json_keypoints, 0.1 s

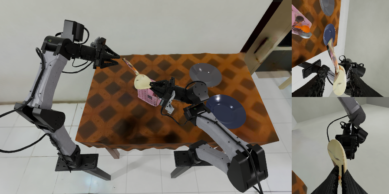R 215 -75 381, 22 95 21, 21 -25 95, 7. L 333 65 413, 9 -91 -41, 8 -40 91, 34. Camera -167 -47 870, 55 -2 -83, -3 -100 0
{"right": {"points": [188.4, -189.2, 356.5, 211.8, -71.3, 368.6, 217.3, -78.1, 393.9]}, "left": {"points": [322.8, 173.7, 462.0, 335.7, 53.7, 438.0, 331.3, 75.4, 388.6]}}

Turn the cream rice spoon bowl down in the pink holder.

{"right": {"points": [189.4, -189.2, 357.1, 214.5, -72.5, 372.8, 218.7, -77.6, 391.6]}, "left": {"points": [339.6, 156.2, 453.8, 353.0, 36.3, 430.1, 352.2, 57.6, 381.5]}}
